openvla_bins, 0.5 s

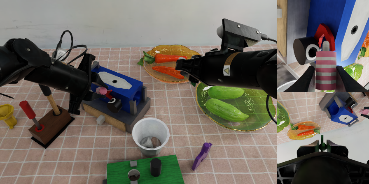R 117 -50 455, -33 -9 94, -93 -11 -34, 17. L -98 -4 527, 51 22 83, 24 -97 12, 20. Camera 529, -3 -70 -71

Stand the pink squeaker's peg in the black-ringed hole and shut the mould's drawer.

128 128 128 128 128 128 0 138 115 136 99 136 65 0
